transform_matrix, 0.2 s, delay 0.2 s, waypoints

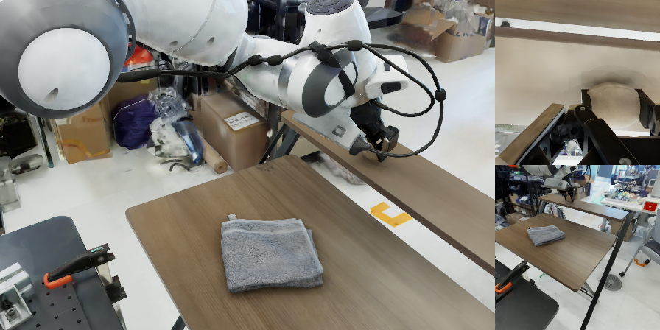R 876 111 153, 45 5 -89, -12 99 -1, 46. Camera 288 -429 625, 41 72 -55, 87 -49 0
matrix: -0.883 -0.122 0.453 0.876 -0.112 0.993 0.048 0.111 -0.455 -0.008 -0.890 0.153; gripper: 0.046

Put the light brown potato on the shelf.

matrix: -0.889 -0.112 0.443 0.882 -0.100 0.994 0.051 0.105 -0.446 0.001 -0.895 0.143; gripper: 0.005
